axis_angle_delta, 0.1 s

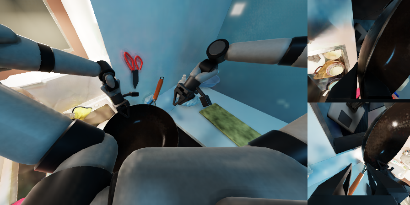R 372 -57 270, -17 44 -88, -52 72 46, 39. L 367 204 177, -31 -32 -89, -70 -56 45, 7. Base. Camera 63 61 591, 70 -1 -72, -1 -100 0

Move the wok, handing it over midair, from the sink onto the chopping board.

right position: -0.2 0.2 0.0; rotation: -0.08 0.25 0.96 0.7; gripper: 4.0
left position: -0.1 -0.3 0.1; rotation: 0.54 0.04 0.84 1.3; gripper: 0.0
base: 0.0 0.0 0.0
